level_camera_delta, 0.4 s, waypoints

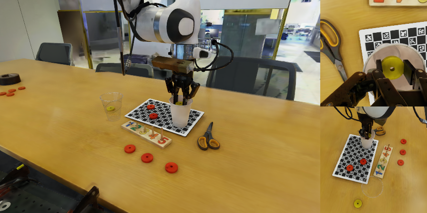R 76 298 639, -2 100 -3, -78 0 63, 37. Camera 407, 0 44 90, 100 0 0

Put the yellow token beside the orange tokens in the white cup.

R502513503503500498463
